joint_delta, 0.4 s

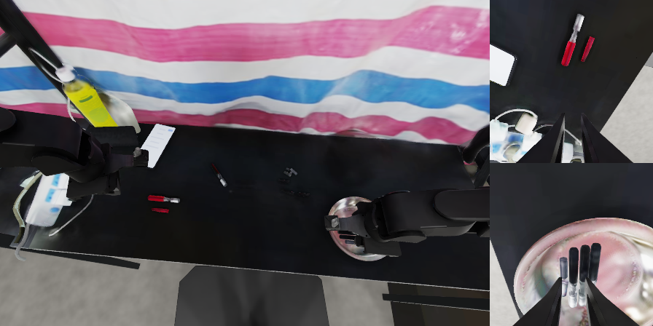R joints -55 58 112 -118 -39 5 58, 319 -241 29, 0 0 -100, 99 -10 0, 24. L joints 72 -66 -106 111 58 -23 -61, 409 302 121, 0 0 -100, -97 -23 0, 17. Torso joints 60. Base. Camera 219 23 556, 50 0 -87, -1 -100 0

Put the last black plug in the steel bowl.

R493499498488484501524501 L500500500500500500500501 B500500500
